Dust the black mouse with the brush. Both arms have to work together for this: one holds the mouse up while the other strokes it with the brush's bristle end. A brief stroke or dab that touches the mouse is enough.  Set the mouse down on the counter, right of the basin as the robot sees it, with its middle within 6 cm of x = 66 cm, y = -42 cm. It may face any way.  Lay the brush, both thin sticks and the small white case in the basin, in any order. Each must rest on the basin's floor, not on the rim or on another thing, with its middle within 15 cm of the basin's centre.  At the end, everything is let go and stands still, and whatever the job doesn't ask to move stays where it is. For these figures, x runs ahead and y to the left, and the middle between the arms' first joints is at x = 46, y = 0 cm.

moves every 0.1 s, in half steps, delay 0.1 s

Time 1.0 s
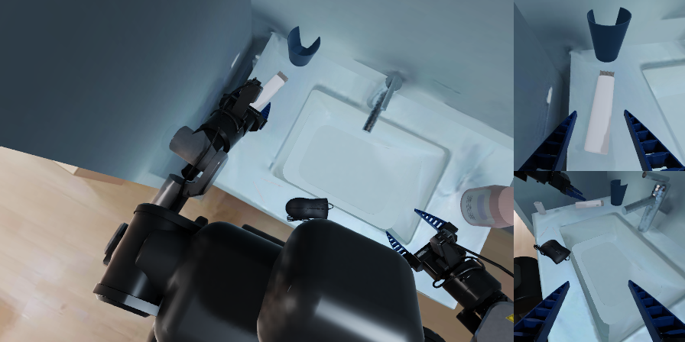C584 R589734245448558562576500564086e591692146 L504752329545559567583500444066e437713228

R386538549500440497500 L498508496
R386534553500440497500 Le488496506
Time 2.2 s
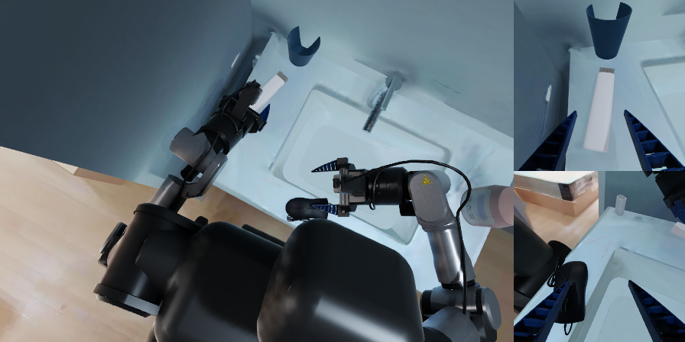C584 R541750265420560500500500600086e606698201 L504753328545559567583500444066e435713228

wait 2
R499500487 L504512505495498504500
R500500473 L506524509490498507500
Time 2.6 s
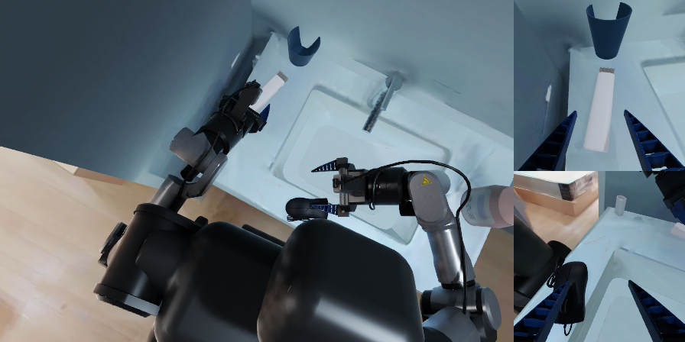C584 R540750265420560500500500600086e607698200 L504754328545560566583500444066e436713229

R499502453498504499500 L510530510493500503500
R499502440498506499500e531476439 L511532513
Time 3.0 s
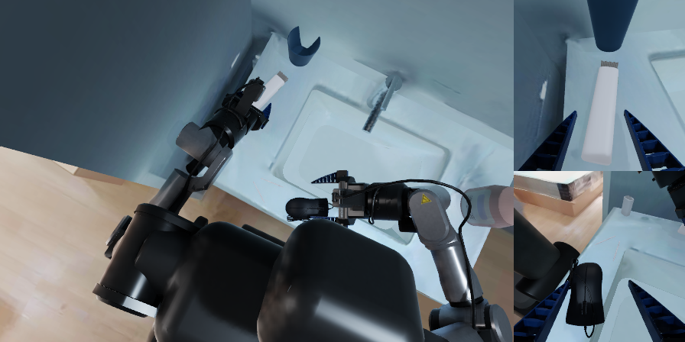C584 R540750256420560503503499600086e610696192 L505760331543563565583500444066e438714232

R493528475 L505512503e495498511
R492532487 L503504500e491496509
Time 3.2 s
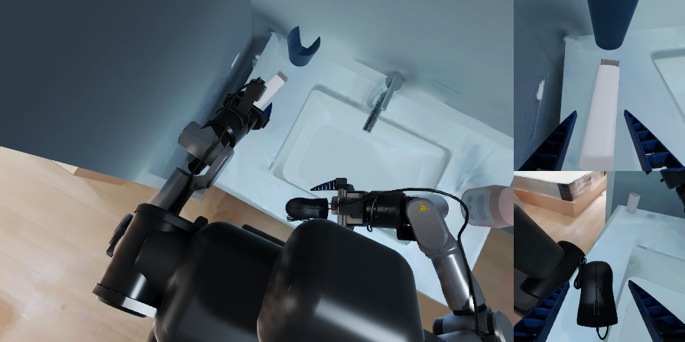C584 R539752253420560503503500600086e611695189 L506762331543563564583500444066e439714233

R492534497
R491534499
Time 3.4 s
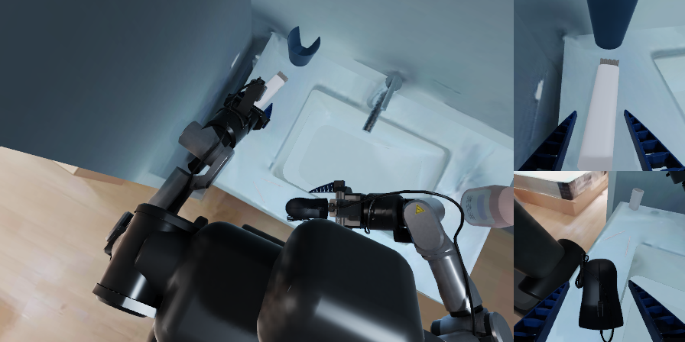C584 R539756252420560503503500600086e610696188 L506762331543563564583500444066e438714234

R493528500
R494524498
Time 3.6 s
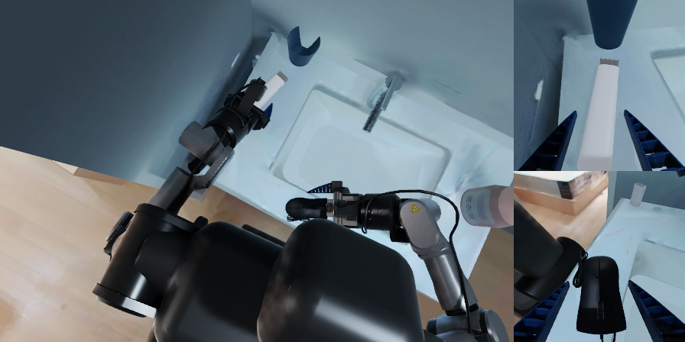C584 R538759252420560503503500600086e608697188 L506762331543563564583500444066e438714234

R497514500500500500460 L500500500500500500460
R498506499500500500460 L500500500500500500460
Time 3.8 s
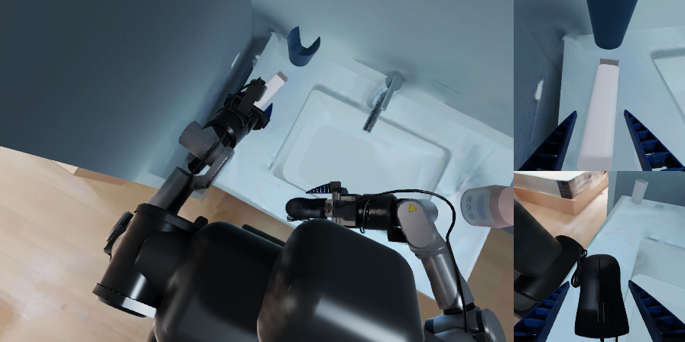C584 R538761252420560503503500600079e608698188 L506762331543563564583500444060e438714234

R500500500500500500460 L500500500500500500460
R500500500500500500460 L500500500500500500466
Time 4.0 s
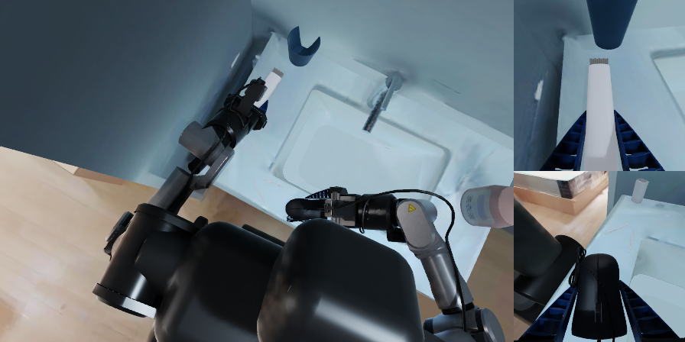C584 R537761252420560503503500600058e607698189 L506762331543563564583500444034e438714234

R500500500500500500460 L500500500500500500467
R500500500500500500460 L500500500500500500467
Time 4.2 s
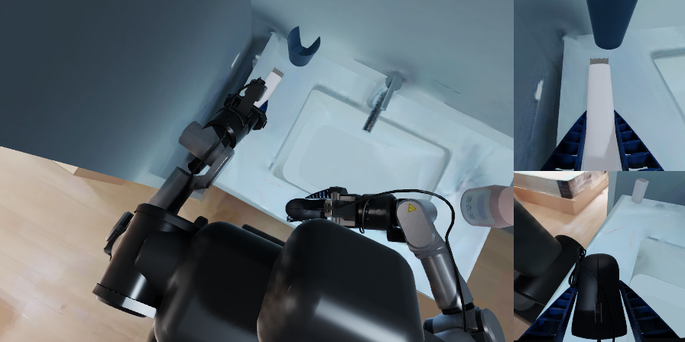C584 R537761252420560503503500600058e607698189 L506762331543563564583500444034e438714234

L500500500500500500467
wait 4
R499486502501506496490 L506488492500502500490
R499472504501512491490 L509476484500506500490
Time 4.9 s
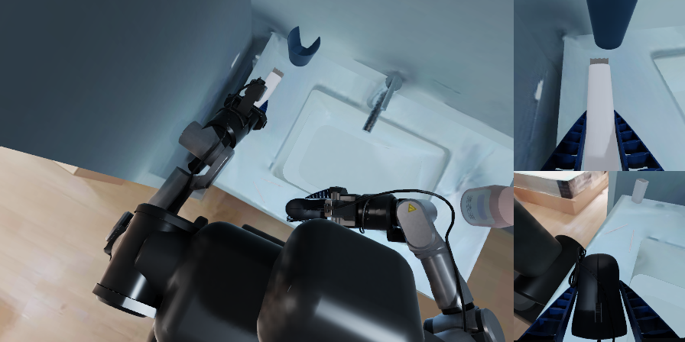C584 R537761252421561503504500600058e608698188 L506762331543563564583500444034e438714234

R507454525504524483490 L515456462502514497490
R514444542505534476490 L522444442502520497490
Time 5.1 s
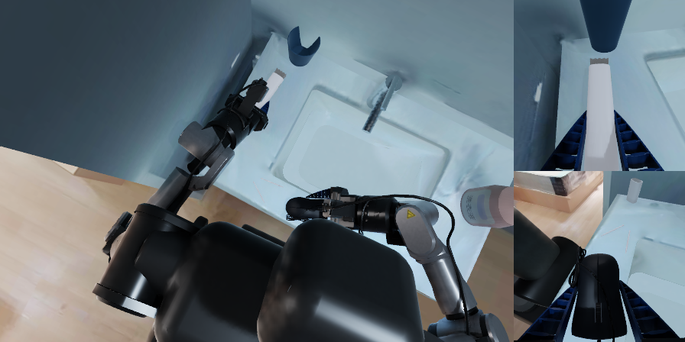C584 R538758253424564509511500599058e609696186 L508758329546563563581500441034e436713234

R524454576508538471490 L528450412502526497490
R533470605509540467490 L531458394505528496490
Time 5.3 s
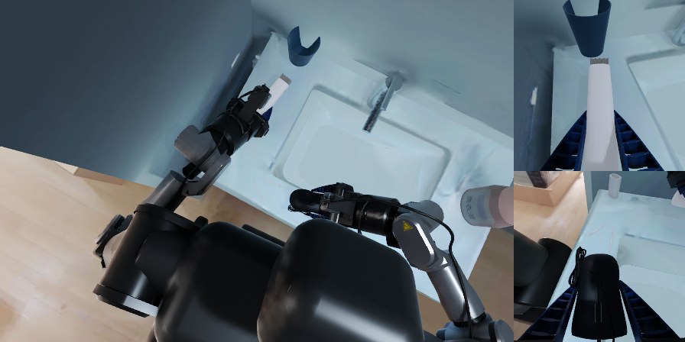C584 R540753259433572519525498597058e612694185 L510752322552561560576500435034e432711231

R533476615509540470490 L531472382503528495490
R529476607510536473490e469528564 L533476378502528494490
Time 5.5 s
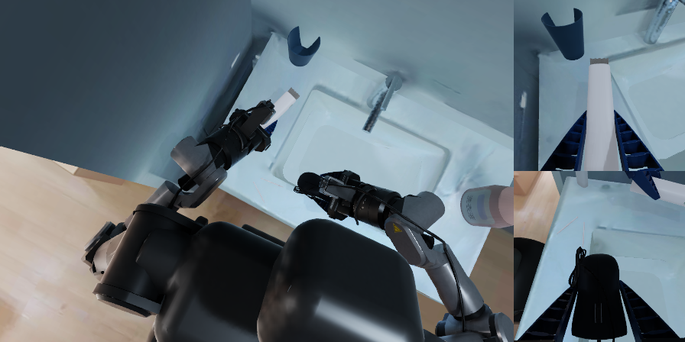C584 R545751270447579531540491591058e611695190 L514748311558559556569500428034e427708227

R524482586506530477490e467526560 L530480386502526497490
R516482573506524482490 L530480393502526497490
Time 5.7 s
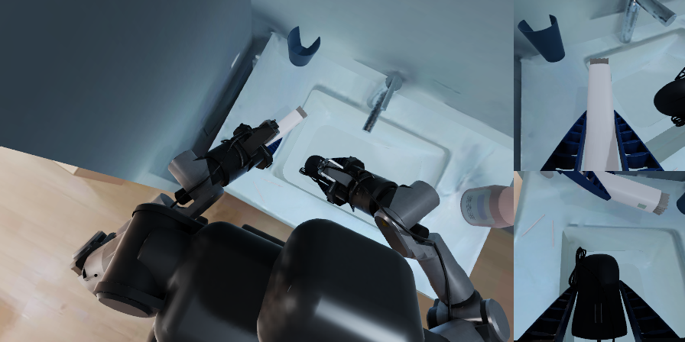C584 R549750279459583539550485585058e608697196 L517746299565557550561500421034e423705222

R511490550504516488490 L523484413501520498490
R504492532503510492490 L517488428500516497490e492480463
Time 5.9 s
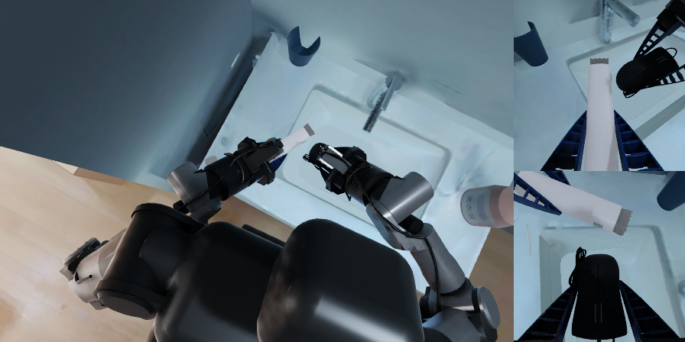C584 R551749286468584543556480580058e606699200 L520744289569556545554501416034e420702218

R503496517501504496490 L512490452500512497490e499488470
R498496506e515484513 L508492469500506497490
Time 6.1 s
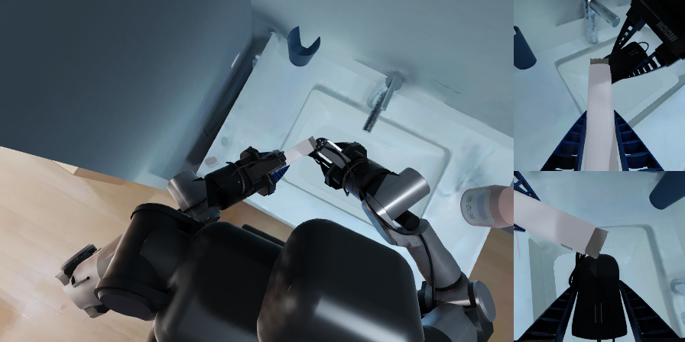C584 R551748289471585545558479578058e605699203 L521743283572556541549501413034e419700215

Re517482507 L505494486
L502498494
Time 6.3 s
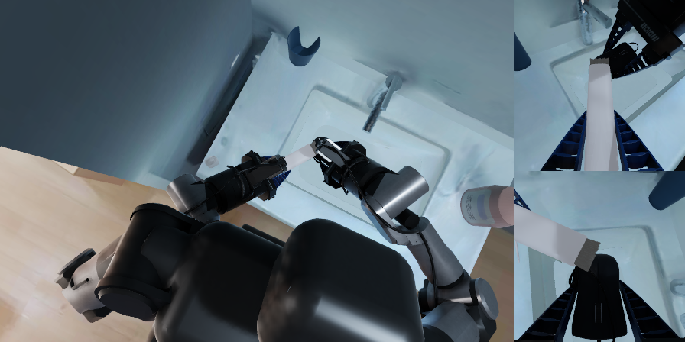C584 R551748289471585544558479578058e605698204 L522742280573555540548500412034e419699213

R498498503
R498498503
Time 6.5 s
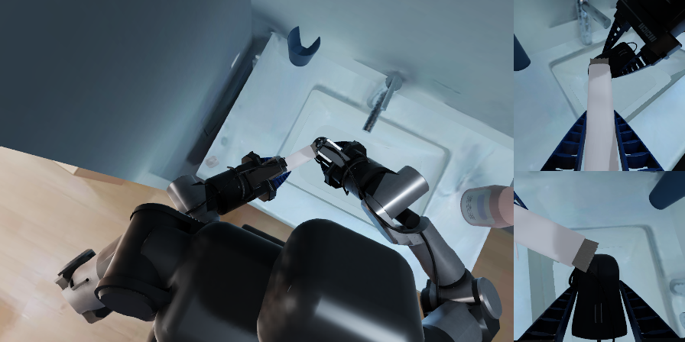C584 R551748289471585544558478579058e606697204 L522742280573555540548500412034e419699213

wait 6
L503508500
L506518499
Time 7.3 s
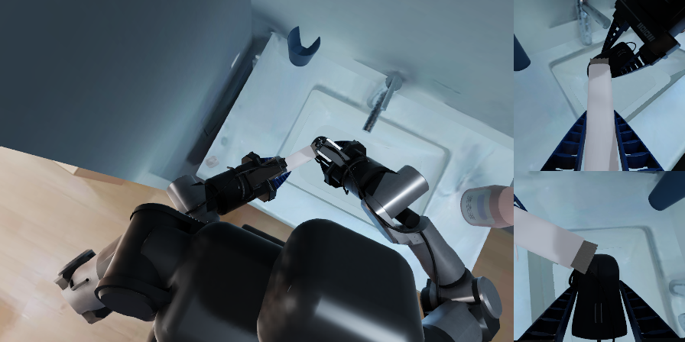C584 R551748289471585545558478579058e606697205 L522742280573555540548500412034e419699213

L504522501
L503516502
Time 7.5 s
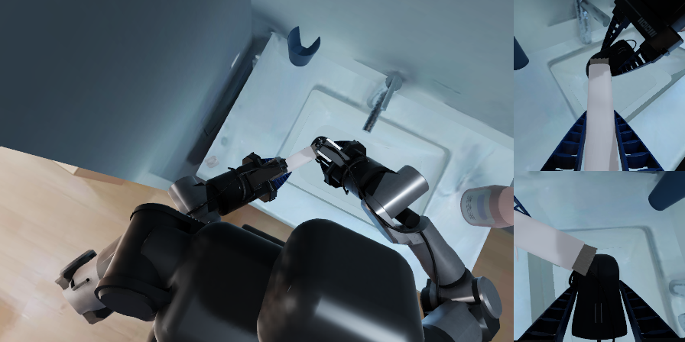C584 R551748289471585545558478579058e606697205 L523744280573555540548500412034e420700213

L498514506
L490516510
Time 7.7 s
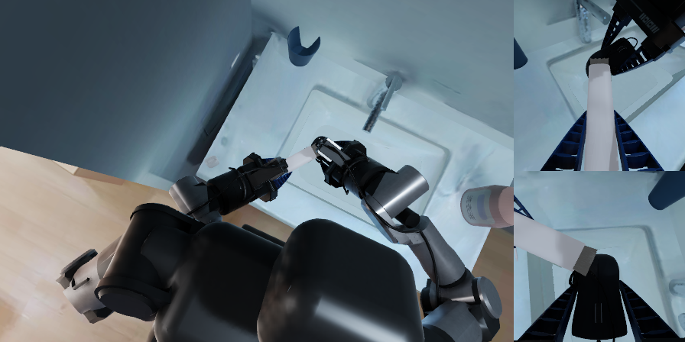C584 R551748289472585545558478578058e606697205 L523745280574555540548500412034e420700213

L485520514
L483524517e495500511
